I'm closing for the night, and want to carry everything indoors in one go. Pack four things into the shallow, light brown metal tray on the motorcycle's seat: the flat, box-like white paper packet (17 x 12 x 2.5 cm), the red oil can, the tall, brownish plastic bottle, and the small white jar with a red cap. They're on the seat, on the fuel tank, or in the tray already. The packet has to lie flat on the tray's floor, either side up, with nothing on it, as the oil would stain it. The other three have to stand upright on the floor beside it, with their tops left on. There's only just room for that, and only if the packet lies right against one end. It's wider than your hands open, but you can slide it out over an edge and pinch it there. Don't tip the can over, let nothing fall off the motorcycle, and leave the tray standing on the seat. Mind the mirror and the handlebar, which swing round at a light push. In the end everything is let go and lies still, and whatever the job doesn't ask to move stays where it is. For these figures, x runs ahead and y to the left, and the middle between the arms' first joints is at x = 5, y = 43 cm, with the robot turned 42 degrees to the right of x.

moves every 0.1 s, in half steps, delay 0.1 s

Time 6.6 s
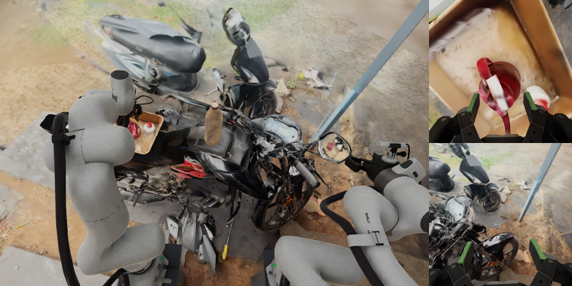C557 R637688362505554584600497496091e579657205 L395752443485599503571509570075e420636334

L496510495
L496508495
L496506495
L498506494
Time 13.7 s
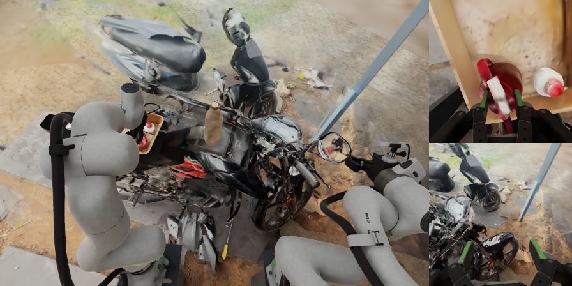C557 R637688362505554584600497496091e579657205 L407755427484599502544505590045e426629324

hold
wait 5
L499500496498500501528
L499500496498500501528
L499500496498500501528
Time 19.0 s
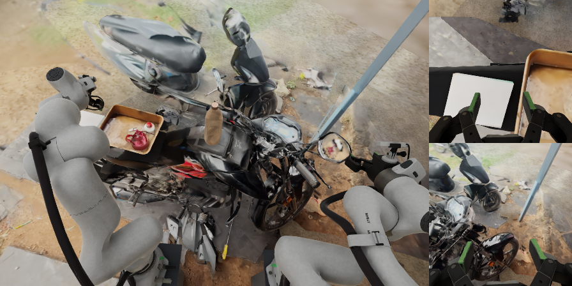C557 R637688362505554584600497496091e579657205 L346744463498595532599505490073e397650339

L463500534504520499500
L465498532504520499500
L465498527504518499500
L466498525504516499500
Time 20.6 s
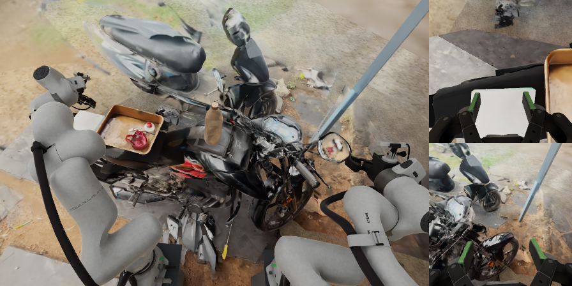C557 R637688362505554584600497496091e579657205 L336745470504594535596506472073e389663344

hold
L505500502
hold
hold
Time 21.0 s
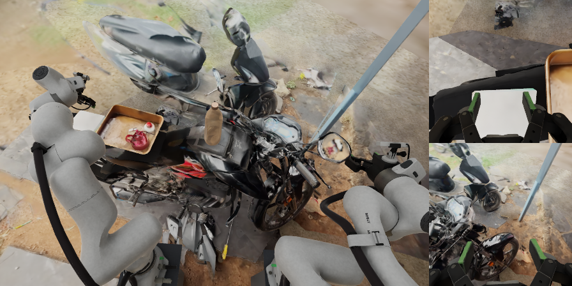C557 R637688362505554584600497496091e579657205 L336745471505593536596506472073e389664344

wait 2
L502520512
L506542528
L509562542502498499500
L508574552
L500588540
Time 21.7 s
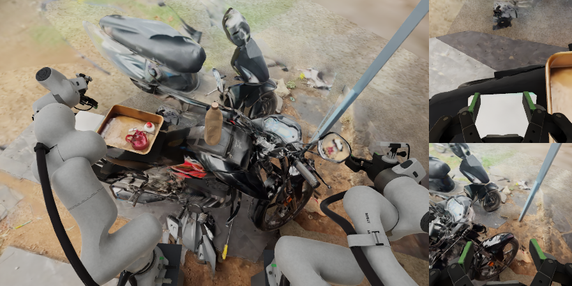C557 R637688362505554584600497496091e579657205 L338750473507593535596504471073e388668346

L488594526
L481580513504496505500
L475550490504496505500
L473520467502498506500
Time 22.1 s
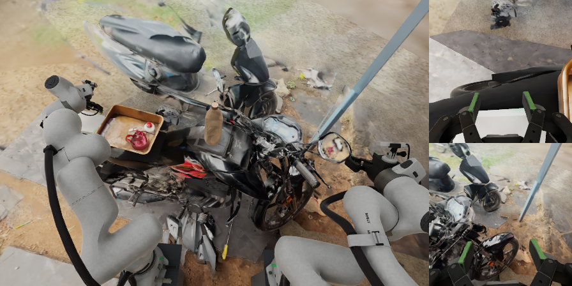C557 R637688362505554584600497496091e579657205 L338763476508593535596503472073e388677350

L478500468
L482494456
L487492447
L490494442
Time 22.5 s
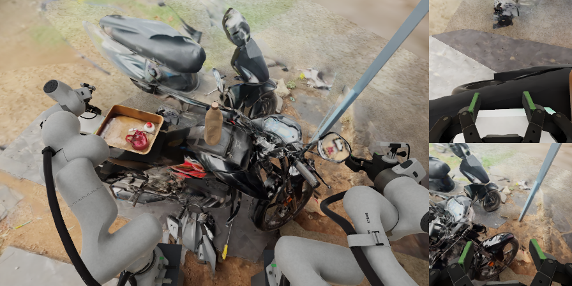C557 R637688362505554584600497496091e579657205 L335765474507593536596504472073e386677349

L493496445
L494498447
L497500450
L498502452
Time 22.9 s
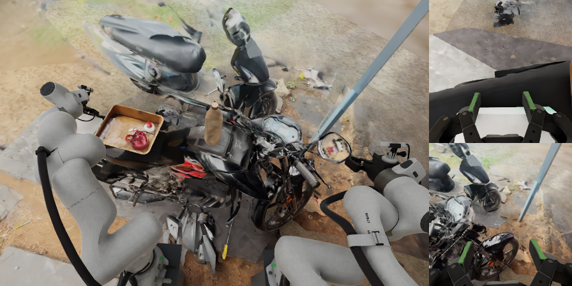C557 R637688362505554584600497496091e579657205 L333765470506593537596505472073e385673346

L498502452
L498504452
L497504450
L498504454
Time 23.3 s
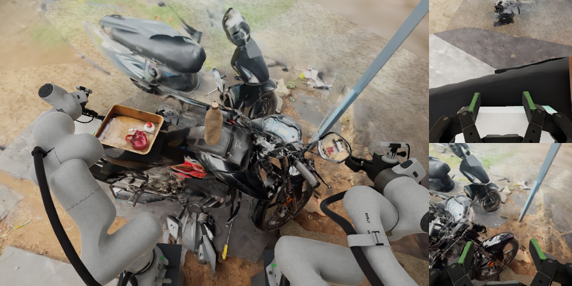C557 R637688362505554584600497496091e579657205 L332764467506593537596505472073e385670345

L500506458
L502506463
L502506465
L504506469
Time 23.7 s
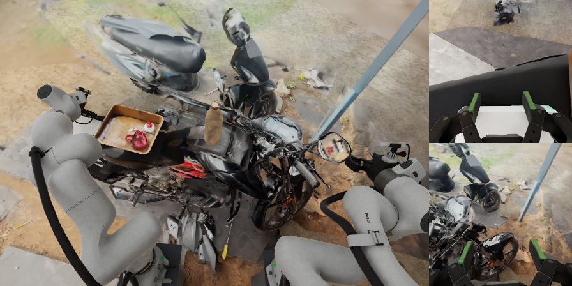C557 R637688362505554584600497496091e579657205 L332764466506593537596505472073e385668344

L502506470
L504508471
L510510475
L515516482
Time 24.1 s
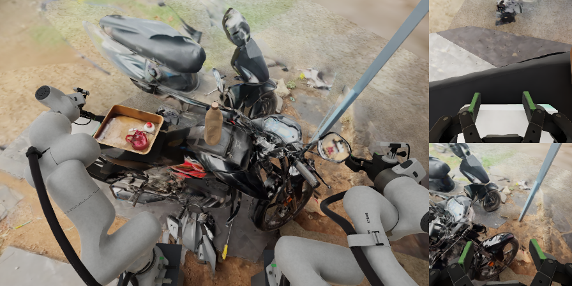C557 R637688362505554584600497496091e579657205 L330763464505593537596506473073e384666342

L517518489
L515518495
L510516498
L506514500
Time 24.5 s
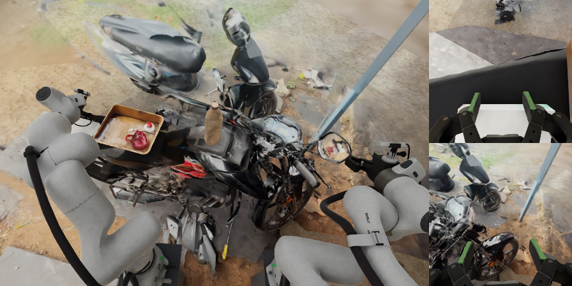C557 R637688362505554584600497496091e579657205 L332763462505593537596506472073e385664341

L504512499
L502510499
L502510499
L502510499
L502510499
L502510499
L500508500
L500508500
L500508500
L500508500
L500508500
L500508500
L500508500
L504464501496494495500
L506420500492490490500
L502404482493484479500
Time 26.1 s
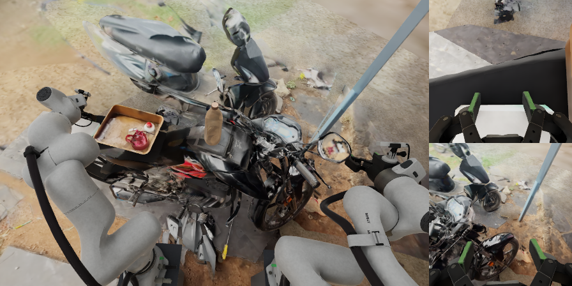C557 R637688362505554584600497496091e579657205 L333764461506593536596504472073e385664341

L490392472499480473500
L474408452507478468500
L464430434514476461500
L464452424517476458500
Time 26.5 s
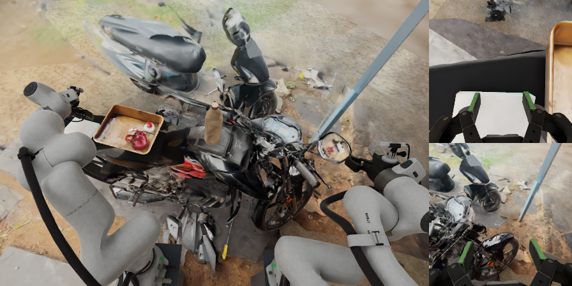C557 R637688362505554584600497496091e579657205 L333755456517592534597489481073e384660337

L468462416519478457500
L472464417519478457500
L475460418519478459500
L477458419519478459500
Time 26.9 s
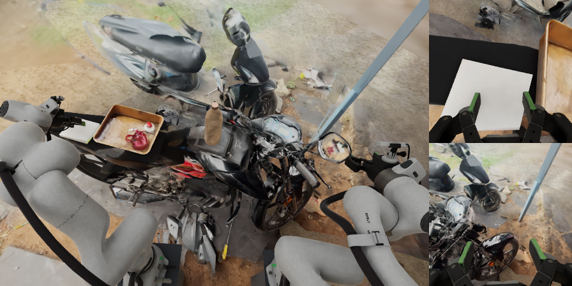C557 R637688362505554584600497496091e579657205 L328754442535583543593465491073e376658327

L475456420519478459500
L477460423517478460500
L474464428518478462500
L475470443516474462500
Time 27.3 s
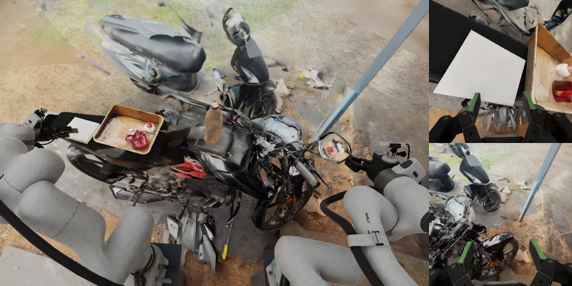C557 R637688362505554584600497496091e579657205 L325753429548569554583444498073e371657317

L477476455517472464500
L480486473515470465500
L482494485515468465500
L483502500515466465500
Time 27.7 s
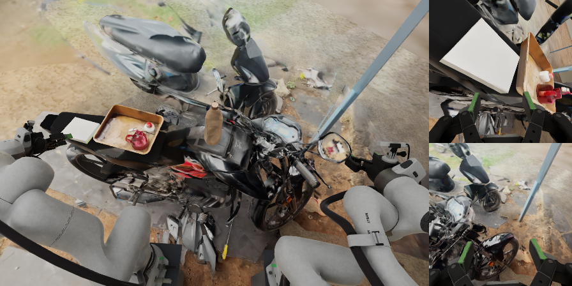C557 R637688362505554584600497496091e579657205 L323752421553555565569428505073e367657310

L484508510512464464500
L482512515511462464500
L479514518509460465500
L475516520506458464500
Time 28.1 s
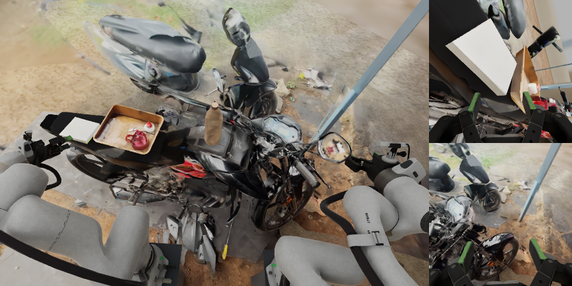C557 R637688362505554584600497496091e579657205 L324755420552540576552415509073e364660306

L474518518506458464500
L475508513503468473500
L474508511502470476500
L472504510503470478500
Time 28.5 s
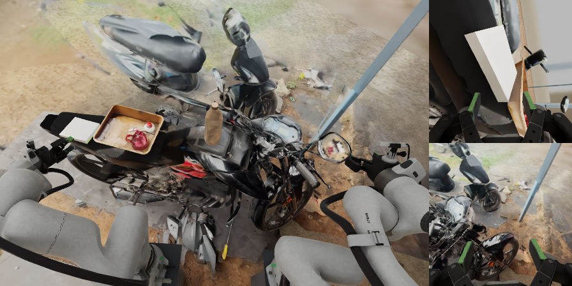C557 R637688362505554584600497496091e579657205 L324760422545529585535407513073e361663304

L472504512503470478500
L476506509503472478500
L476508509503474478500
L476508509501474478500
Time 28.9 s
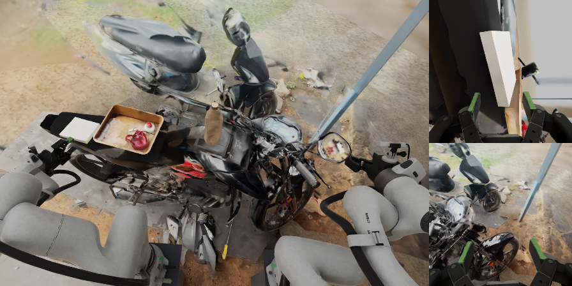C557 R637688362505554584600497496091e579657205 L324762422538522590521403515073e360665302

L475506507500476483500
L475500507500482489500
L476494504498488494500
L474490505499492498500
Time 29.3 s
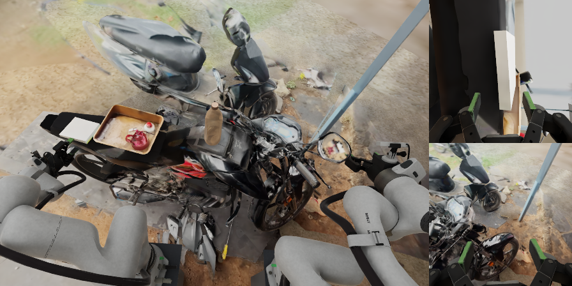C557 R637688362505554584600497496091e579657205 L324764423532518593511402515073e359667301

L474490505498492501500
L474490505498492501500
L478492504498494501500
L486494503
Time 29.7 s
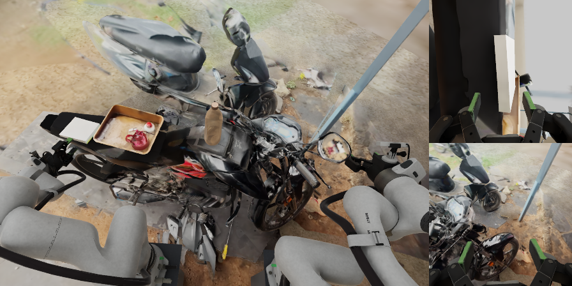C557 R637688362505554584600497496091e579657205 L322764423530518594511402515073e358667300

L490496502
L494498502
L497500503
hold
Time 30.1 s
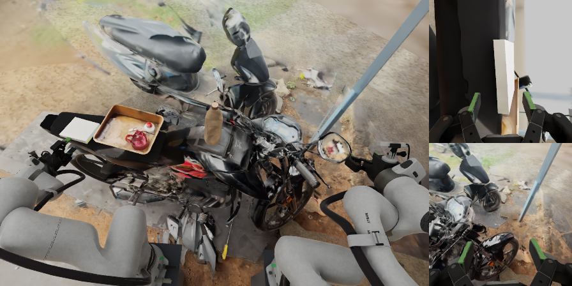C557 R637688362505554584600497496091e579657205 L321763423529518594511402516073e358667299

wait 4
L505498515500500500519
L508494527500500500519
L506496528500500500519
L505494532500500500505
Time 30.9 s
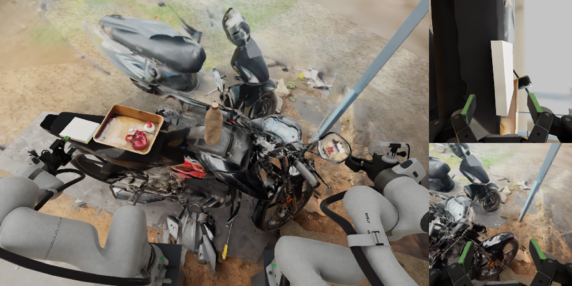C557 R637688362505554584600497496091e579657205 L321762425529518594511402516089e358667300

L505496530
L502496529
L501498521
L500500519
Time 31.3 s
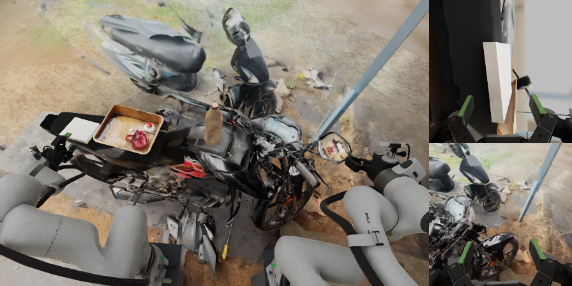C557 R637688362505554584600497496091e579657205 L322761429529518594511402516091e359667302

L500500517
L500500519
L499500522
L499500522
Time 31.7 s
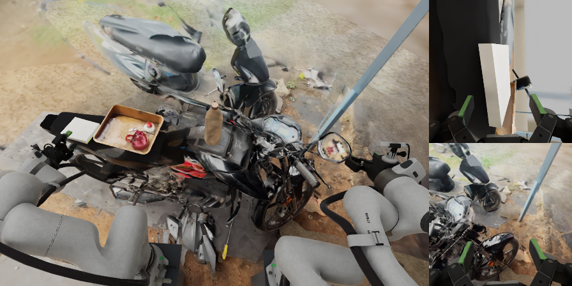C557 R637688362505554584600497496091e579657205 L323760431529518594511402516091e359667303

L500502517
L498504511
L498504507
L496504506
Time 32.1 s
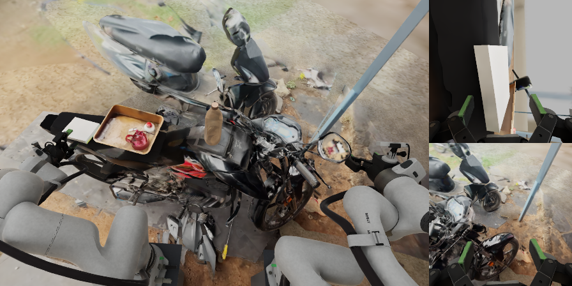C557 R637688362505554584600497496091e579657205 L323760433529519594511402516091e359667305

L496504506
L498504505
L498504505
L499504503
hold
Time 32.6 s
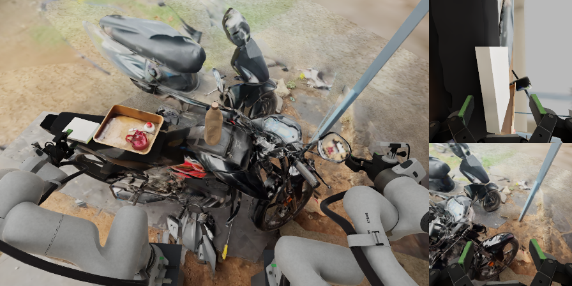C557 R637688362505554584600497496091e579657205 L323760433529518594510402516091e359668305

hold
hold
hold
hold
L502500499500500500460
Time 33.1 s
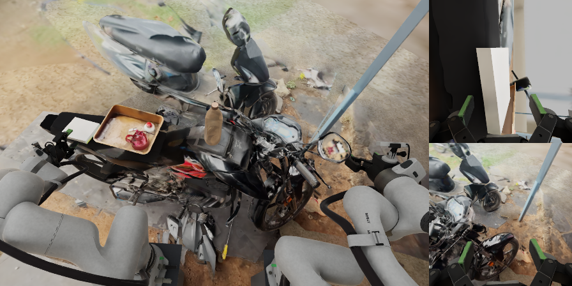C557 R637688362505554584600497496091e579657205 L323760434529518594510402516091e359668305

L502500499500500500460
L502500499500500500460
L502500499500500500460
L502500499500500500460
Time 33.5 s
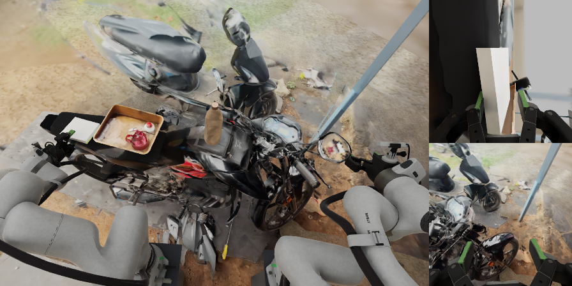C557 R637688362505554584600497496091e579657205 L323760434528518594510402516054e359668305

L502500499500500500460
L502498499500500500465
L502498499500500500481
L501498497500500500485
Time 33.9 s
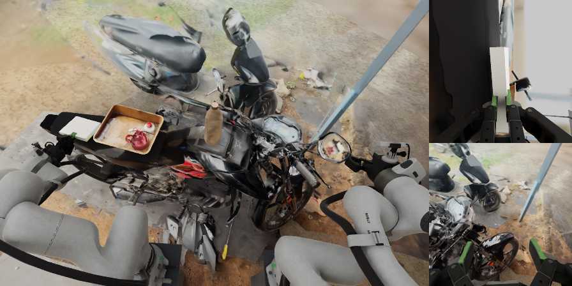C557 R637688362505554584600497496091e579657205 L323760434528518594510402516016e359668305

L501498497500500500486
L501498497500500500486
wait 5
L505454496489500504490
L509408495476498509490
L512366493464496511490
L522338490454494514490
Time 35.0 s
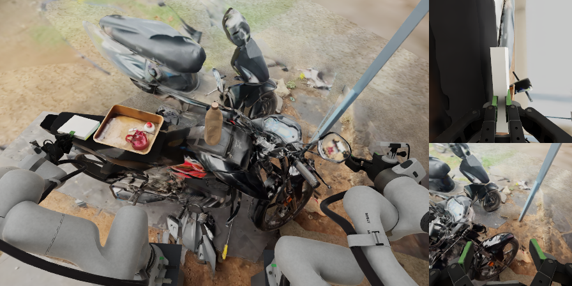C557 R637688362505554584600497496091e579657205 L321756434527521594512402519015e362663305

L538340486450494514490
L551356482448496515490
L570406483453498512490
L583446489460498512490
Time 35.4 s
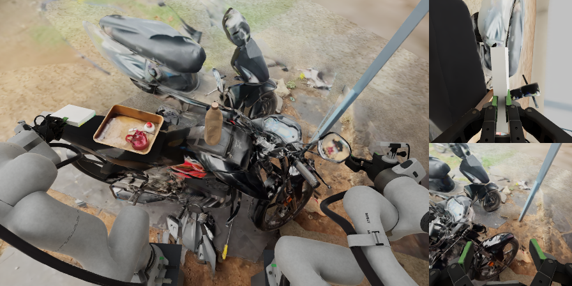C557 R637688362505554584600497496091e579657205 L325731437522540589516409538015e378643307

L576482492467498510490
L580502499470500506490
L580508505474500505490
L584508510477500506490
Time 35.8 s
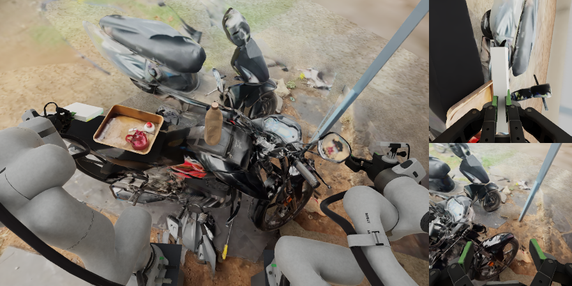C557 R637688362505554584600497496091e579657205 L337726438518553583519415550015e391633309

L562504507481500507490
L565498509481498507490
L570494511481498507490
L581494513479498507490
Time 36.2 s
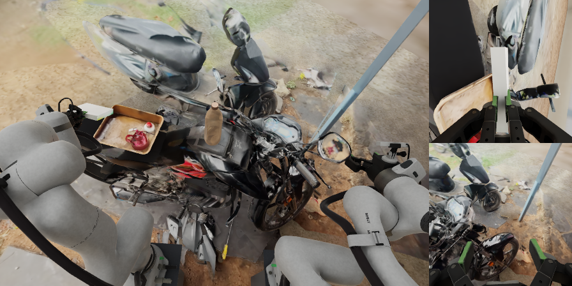C557 R637688362505554584600497496091e579657205 L348728442517559579520419556015e397631312

L565492509483500506490
L567492510483500506490
L568492512481498507490
L578494516479498507490
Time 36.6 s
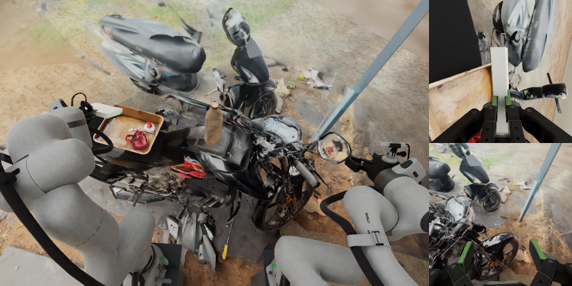C557 R637688362505554584600497496091e579657205 L360728445516564575521424561015e402629313

L562492514484498508490
L565492515486498507490
L567494514484498508490
L574496516482498509490
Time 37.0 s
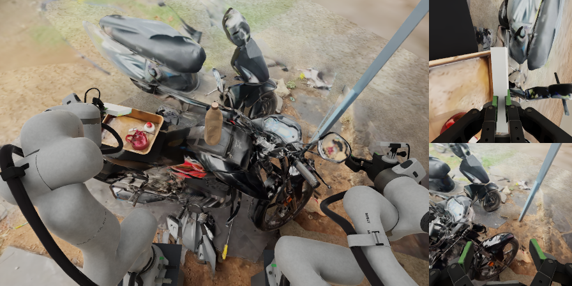C557 R637688362505554584600497496091e579657205 L371729448514570570522429567015e407628315

L555494512486498507490
L546514511488498509490
L537532508488498509490
L533548509488496509490
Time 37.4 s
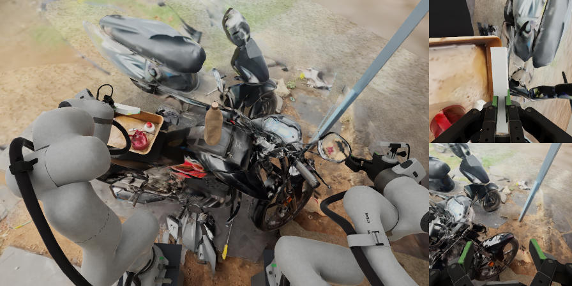C557 R637688362505554584600497496091e579657205 L381731451512574566523433571014e410628318

L523538511491498505490
L514542514493498505490
L501542515495500504490
L495542515
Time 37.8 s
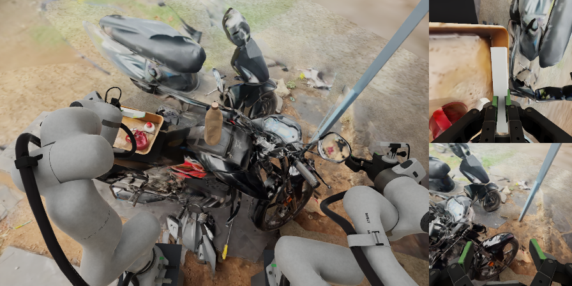C557 R637688362505554584600497496091e579657205 L386736451510577563523437574014e411629320

L493536515
L493532517
L494524519
L494520519
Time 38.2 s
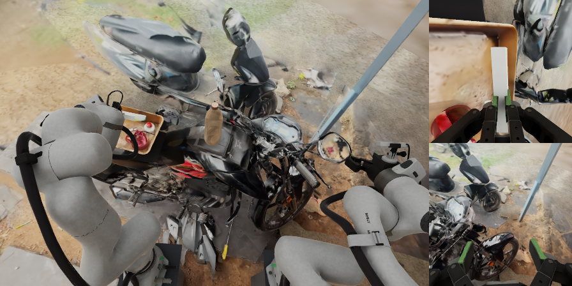C557 R637688362505554584600497496091e579657205 L386742450510578561522438576014e409631323

L495518521502504506490
L495516523502504506490
L495516523503504503490
L495510523
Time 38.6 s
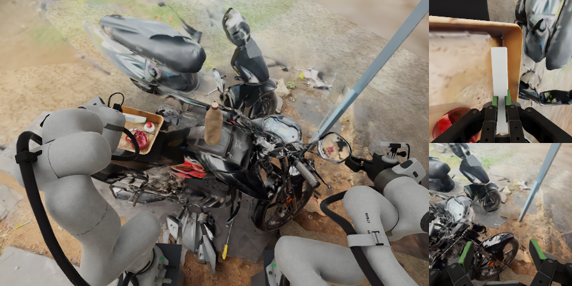C557 R637688362505554584600497496091e579657205 L386746450509579561522439576014e408632324

L494504524
L492498524
L490494525
L491496522
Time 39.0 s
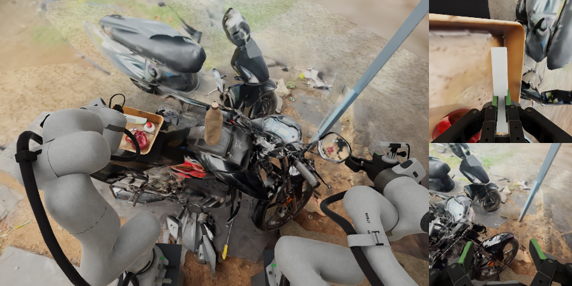C557 R637688362505554584600497496091e579657205 L386747451509579561523439576014e407633325

L495500515
L496502508
hold
hold
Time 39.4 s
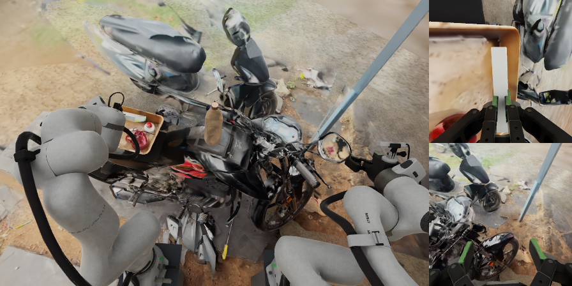C557 R637688362505554584600497496091e579657205 L385747453510578562523438575014e405634326

hold
L503498497
L503498497
L502498495
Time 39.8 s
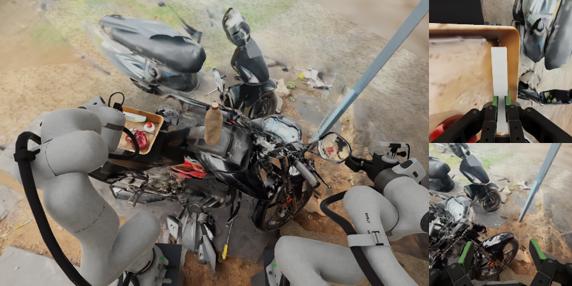C557 R637688362505554584600497496091e579657205 L385747453510578562524438574014e405635326

L501498496
L501498496
L501498496
L501498496
L502514499498498501540
L504530501498498501540
L500546494498498501540
L500560487498500501534
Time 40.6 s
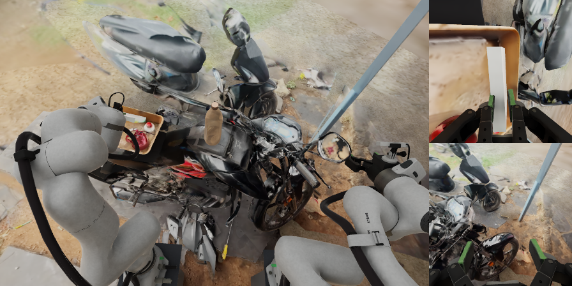C557 R637688362505554584600497496091e579657205 L385747453509578562524438575032e404635326

L498566484500500500520
L496562482500502500507
L494554483
L498538488
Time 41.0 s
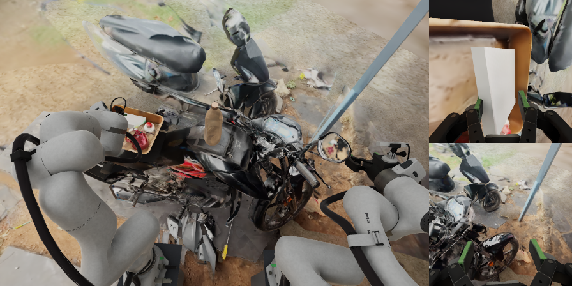C557 R637688362505554584600497496091e579657205 L384754451508578562524438575059e400638328

L500530489
L504526492
L503526490
L503530490
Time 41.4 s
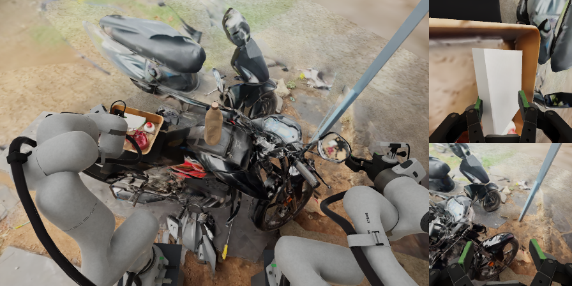C557 R637688362505554584600497496091e579657205 L383758451508578562524438575059e396640328

L502534489
L502532489
L505528490
L505520492
